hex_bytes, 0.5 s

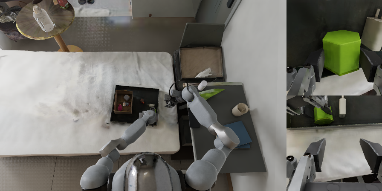R 191 1298 517, -40 91 13, 15 -7 99, 54. L 101 1435 488, 15 89 44, 2 -44 90, 49. Camera 1451, 1 91 41, 100 -1 0

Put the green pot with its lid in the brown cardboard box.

80080080080080080072F83090F56C807802801937
